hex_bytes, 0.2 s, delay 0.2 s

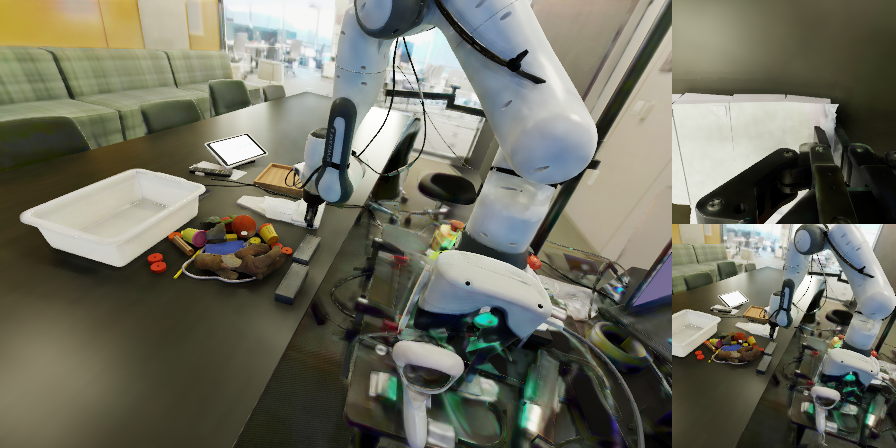R -9 541 877, -2 97 24, -13 24 -96, 9. Camera 560, 8 52 85, 99 -15 0

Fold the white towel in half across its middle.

7F97FA8007FB7F5806A98
